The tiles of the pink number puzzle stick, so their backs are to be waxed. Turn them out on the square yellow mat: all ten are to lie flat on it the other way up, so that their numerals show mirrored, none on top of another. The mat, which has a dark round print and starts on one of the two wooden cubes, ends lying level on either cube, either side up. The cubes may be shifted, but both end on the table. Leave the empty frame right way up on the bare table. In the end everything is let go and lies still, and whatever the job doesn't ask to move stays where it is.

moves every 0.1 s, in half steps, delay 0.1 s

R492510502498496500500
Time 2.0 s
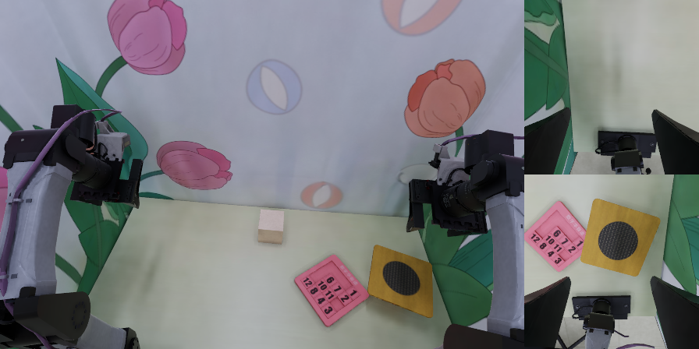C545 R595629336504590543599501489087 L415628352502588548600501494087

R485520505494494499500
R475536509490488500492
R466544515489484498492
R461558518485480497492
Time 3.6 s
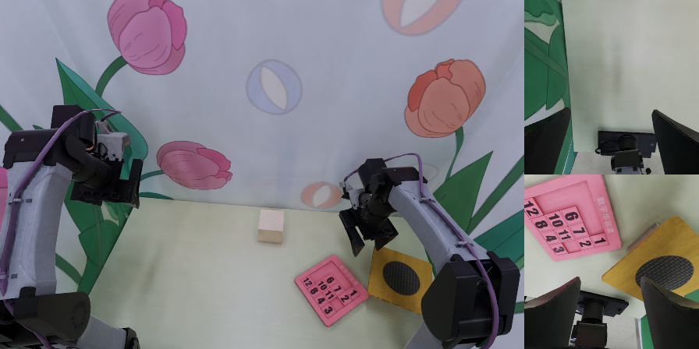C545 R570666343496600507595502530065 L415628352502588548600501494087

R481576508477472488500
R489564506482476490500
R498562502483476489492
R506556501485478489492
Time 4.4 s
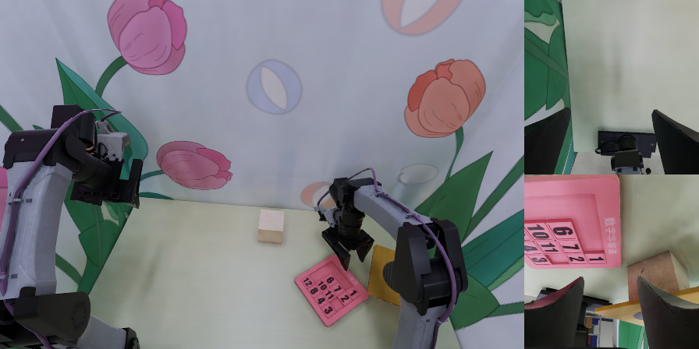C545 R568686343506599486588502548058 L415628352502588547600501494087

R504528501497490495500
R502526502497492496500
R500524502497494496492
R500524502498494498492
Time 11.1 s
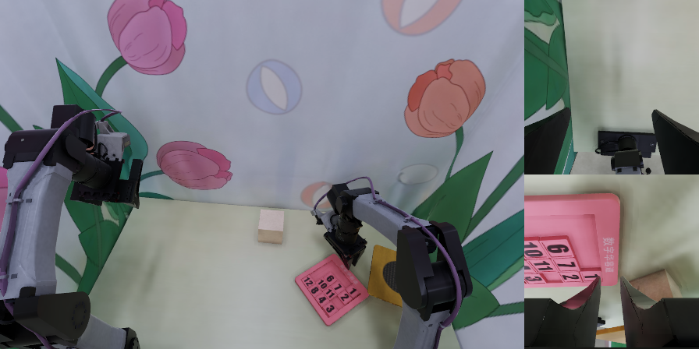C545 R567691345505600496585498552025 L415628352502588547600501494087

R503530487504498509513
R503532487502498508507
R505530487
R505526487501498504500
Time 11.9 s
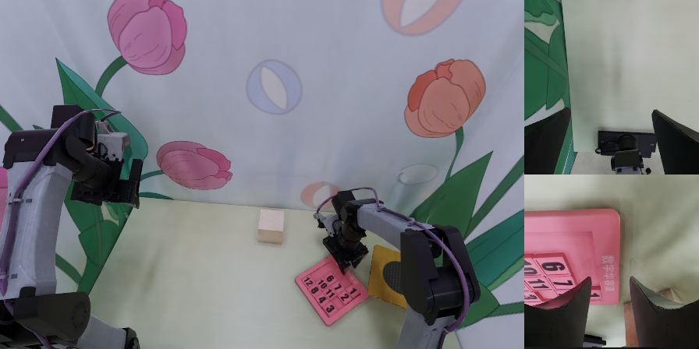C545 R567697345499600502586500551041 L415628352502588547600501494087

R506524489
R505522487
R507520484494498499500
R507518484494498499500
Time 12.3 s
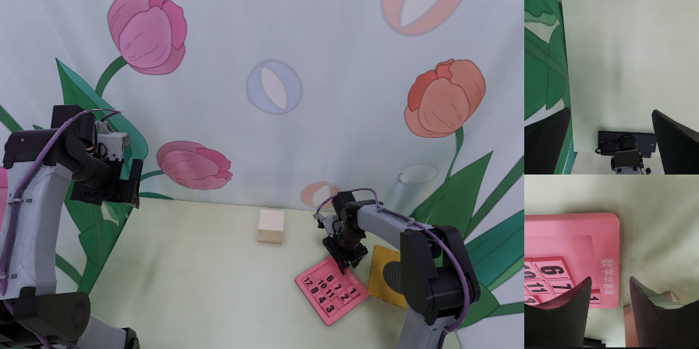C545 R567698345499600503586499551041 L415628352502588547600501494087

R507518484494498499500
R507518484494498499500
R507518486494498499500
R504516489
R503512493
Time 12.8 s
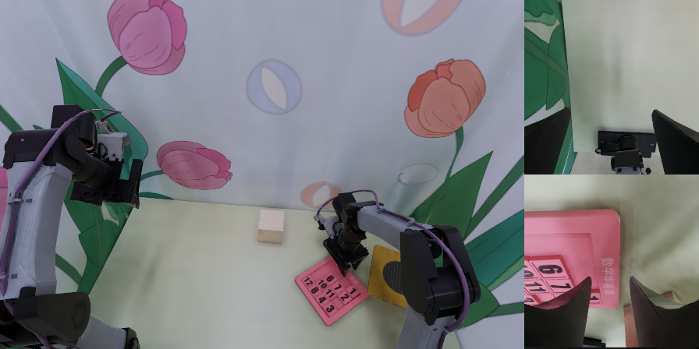C545 R568699344499600502586500551042 L415628352502588547600501494087

R501510494
R501508496
R500508498
R500506498
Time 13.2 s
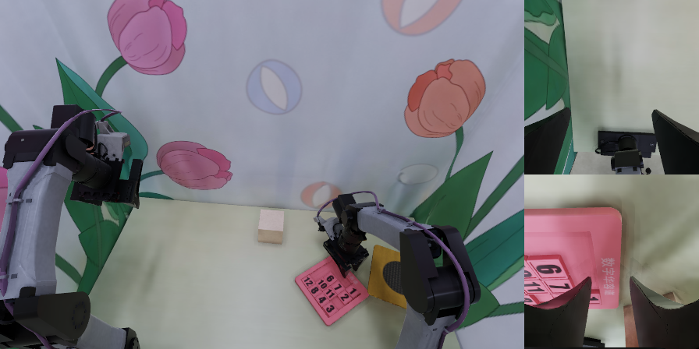C545 R568700343499600501585500552042 L415628352502588547600501494087

R500504498
hold
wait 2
R500504500500500500493
R500506500500500500493
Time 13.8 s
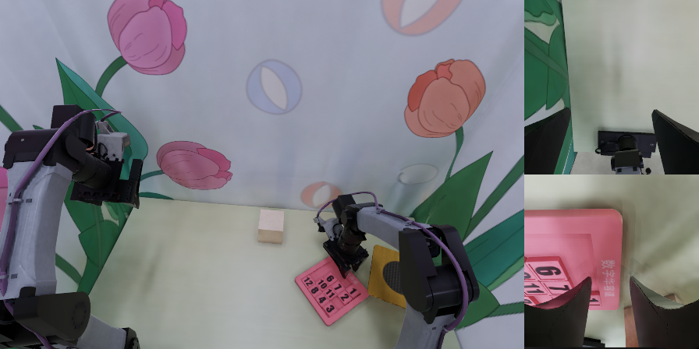C545 R568700343499600500585500552040 L415628352502588547600501494087

R500504500
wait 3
R500502500
hold
R500504500500500500490
R500504500500500500490
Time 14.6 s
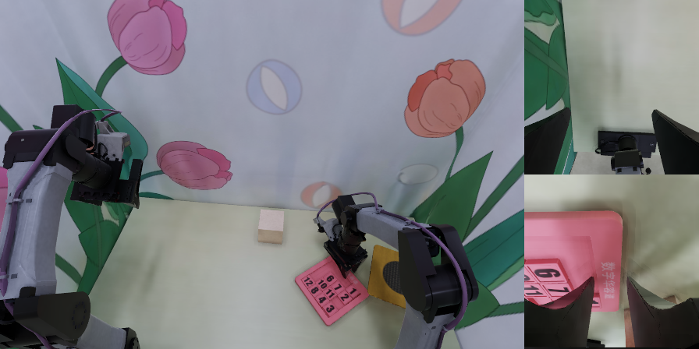C545 R568701343499600500585501552034 L415628352502588547600501494087

R502504500500500500491
R504502501502500498495
R504502501502500498485
R504502499501500496486
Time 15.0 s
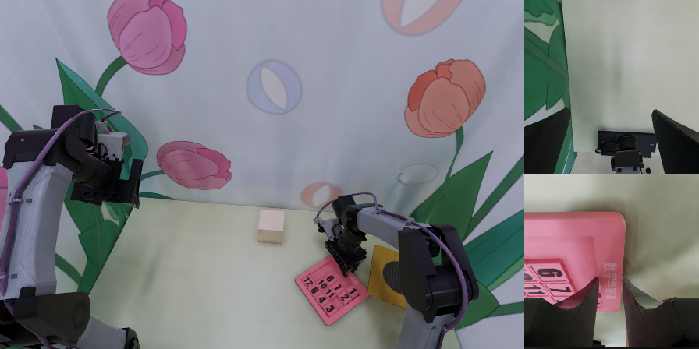C545 R568701343498600500585502552025 L415628352502588547600501494087

R504500499500500498477
R504500499500500498477
R502494500502500498477
R502490500504500497490
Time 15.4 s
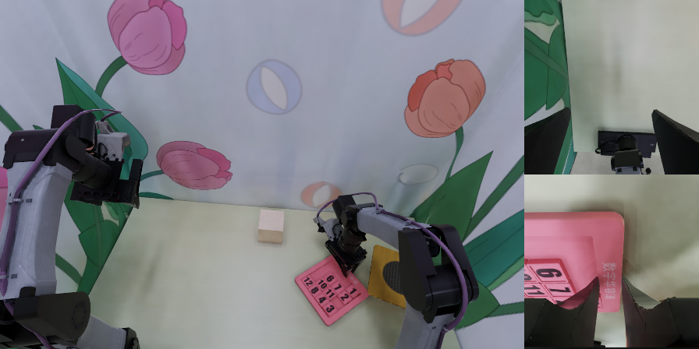C545 R568701343498600500585502552024 L415628352502588547600501494087

R502480500508500498490
R502470500510500500490
R500462500510500500490
R499454504513500501490
R498454509513500501490
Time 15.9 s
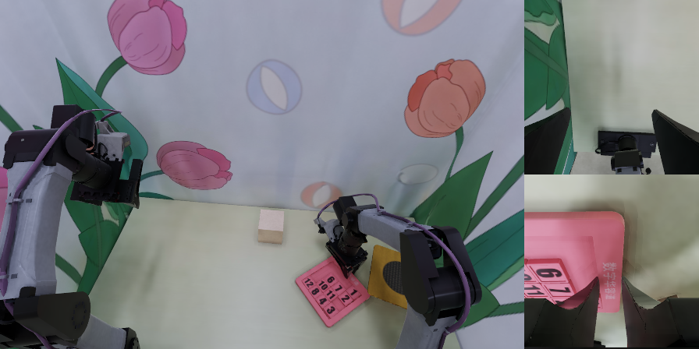C545 R568701343499600501585501552024 L415628352502588547600501494087

R498460509511500502490
R497468507508500500490
R497470507508500500490
R497470507508500500490
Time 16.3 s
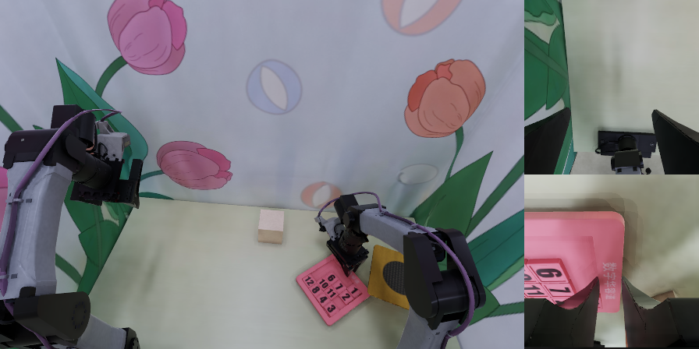C545 R568699343499600503585499552024 L415628352502588547600501494087

R497470507508500500490
R497472507506500501490
R497480507
R497490507
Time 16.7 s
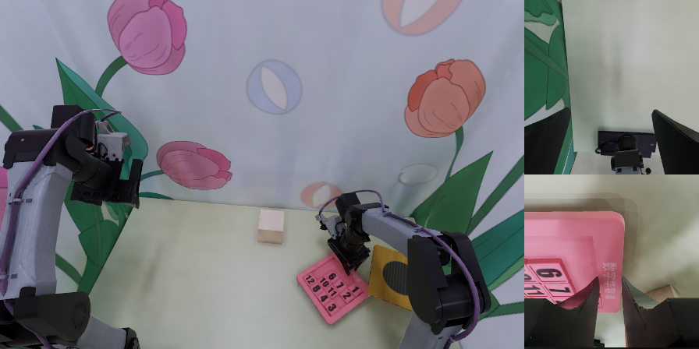C545 R569696343499600505585498552024 L415628352502588547600501494087

R498492509
R498492511
R498492509
R499494506
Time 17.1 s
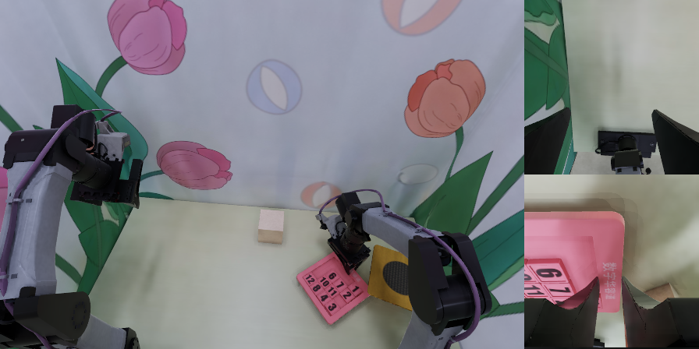C545 R569696344499600506585498552024 L415628352502588547600501494087

hold
hold
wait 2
R492494500500504502490
R485488499500510502490
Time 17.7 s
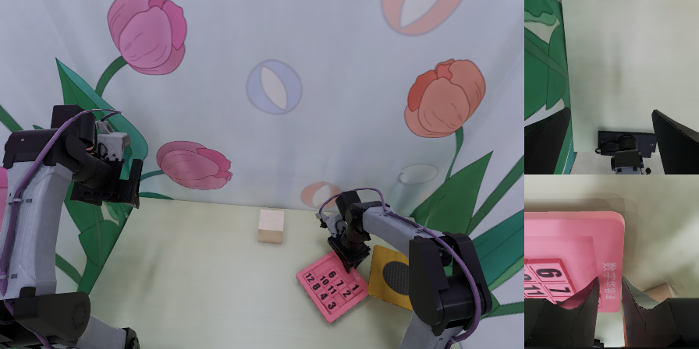C545 R568695344499600507585498552024 L415628352502588547600501494087

R476478501502518502490
R465470501502524502490
R456462503502532502490
R452458504502540502490
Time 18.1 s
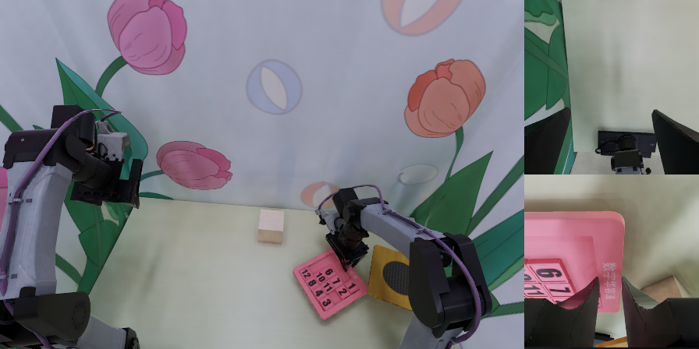C545 R565691344499600507589498545024 L415628352502588547600501494087

R446452505504548501490
R442450506502554502490
R440450506502560502490
R440456508502562502490
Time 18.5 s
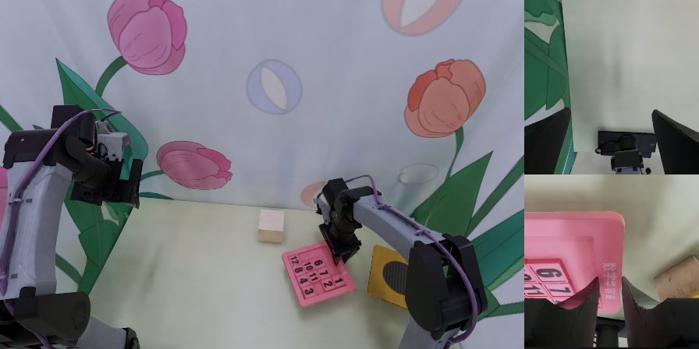C545 R556682344500600507597498526024 L415628352502588547600501494087

R443470510500562502490
R445480509498562500490
R447494511496562501490
R447504511494562499490
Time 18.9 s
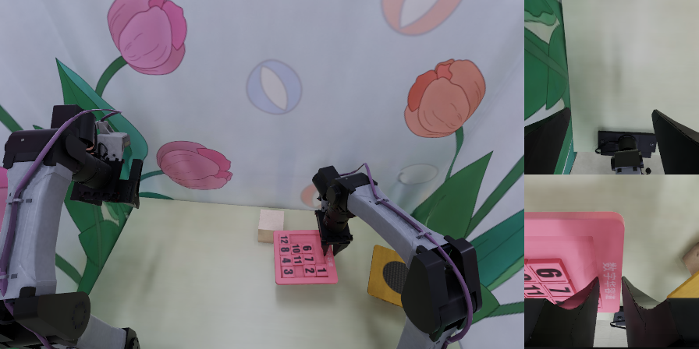C545 R547672345500599511600500498024 L415628352502588547600501494087

R449512512492562500490
R450516514492562500490
R452520516494562499490
R452522516494560499490
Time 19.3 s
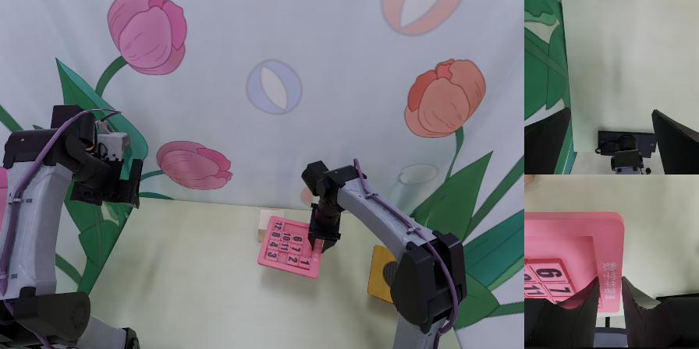C545 R540670346502600509595501470024 L415628352502588547600501494087

R455524518494560501490
R455526519492560502490
R455528518492560502490
R453530518492560502490
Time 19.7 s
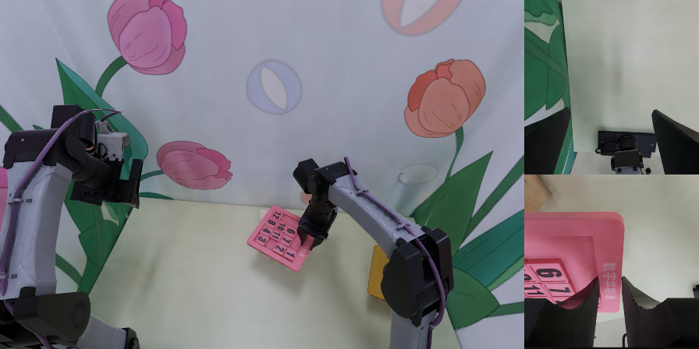C545 R533669349503600507583502444024 L415628352502588547600501494087

R452532516492560502490
R453532518492560502490
R453534518492560502490
R453536518491560504490
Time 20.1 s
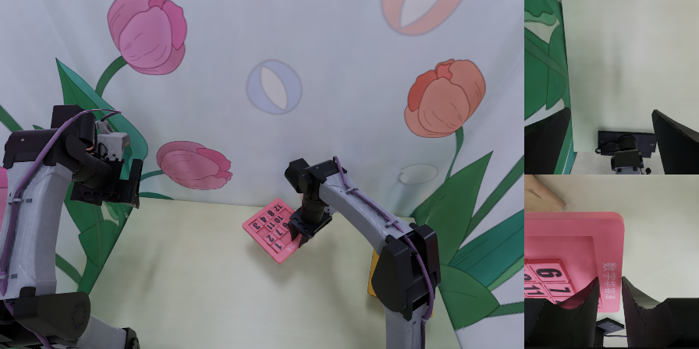C545 R527670351503600506564503423024 L415628352502588547600501494087

R453538518491560504490
R453538518491560504490
R455540518492556502490
R460542514492552502490
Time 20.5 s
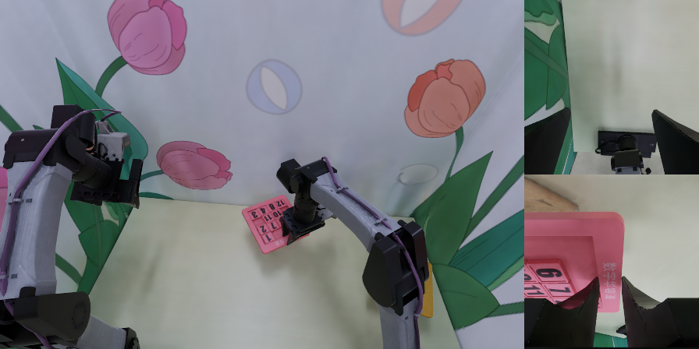C545 R520671354502600504540503408024 L415628352502588547600501494087

R471538510492538500490
R477540509492530500490
R480540510494526499490
R481542506494522499490
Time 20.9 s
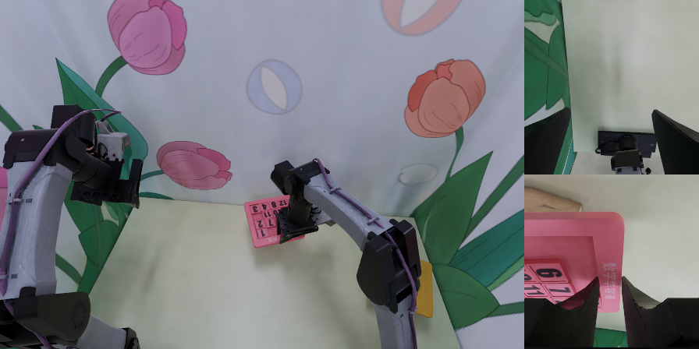C545 R516673355501600503522503403024 L415628352502588547600501494087

R484544503494516499490
R486548503494510499490
R490556502491508498490
R493560495491506496490
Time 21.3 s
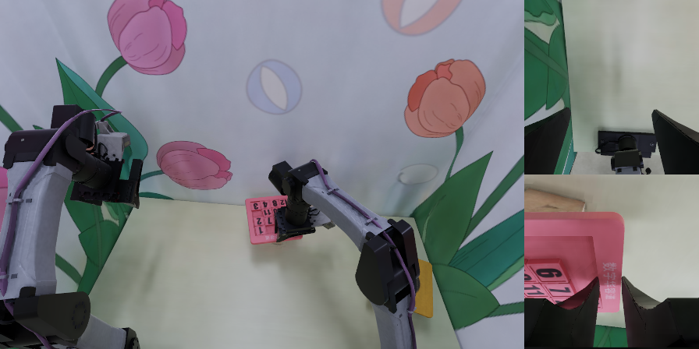C545 R514673357500600504514504401024 L415628352502588547600501494087

R496560493489504494490
R498556490489502494490
R500550490489500494490
R500550490489500494490
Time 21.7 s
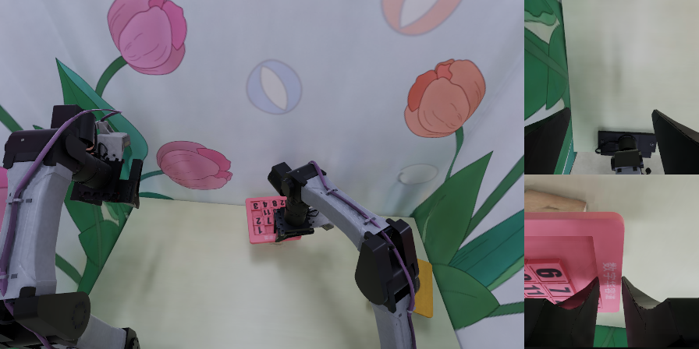C545 R514675357499600504513505401024 L415628352502588547600501494087

R500550490489500494490
R500550490489500494490
R498542492491500494490
R499524494
R498506498
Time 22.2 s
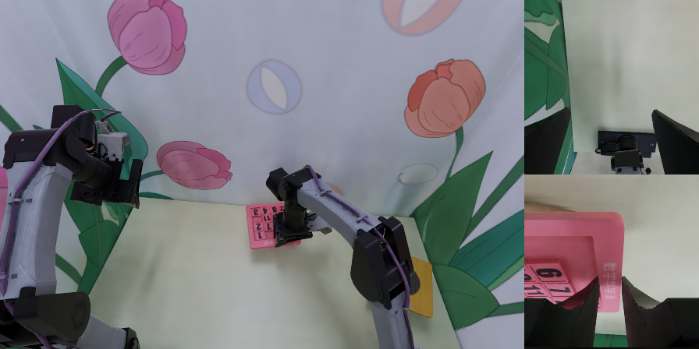C545 R514680356502600500513499401024 L415628352502588547600501494087

hold
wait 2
R502500500500500500514
R502500500500500500508
R502498500500500500525
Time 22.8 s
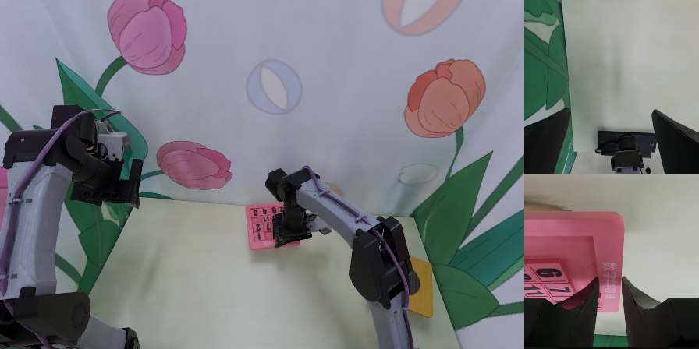C545 R513681356502600500513499401029 L415628352502588547600501494087

R502496500500500500517
R502496500500500500511
R502496500
R502496500
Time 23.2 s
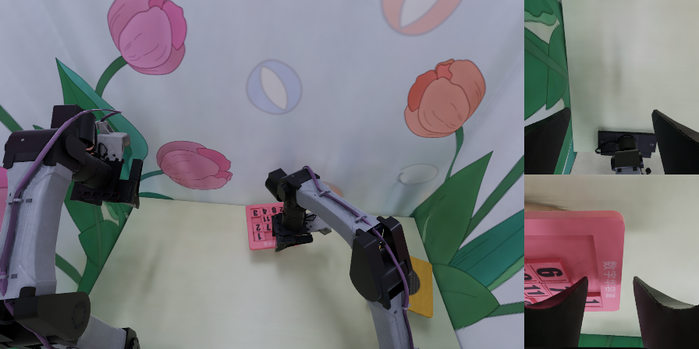C545 R513681356502600500513499401049 L415628352502588547600501494087

R502496500
R502496500
hold
R500496502
R500496502
R500496502
R498496502
R500496502
R500496502
R500496502
R498488502 L515502501502500498500
R498480502 L527504503
R500464502504498501500 L550508504505500495500
R503452504507498503500 L564508503509500492500
R516444501509492502500 L575506499510498490500
R528432498511486502500 L579506498512496487500
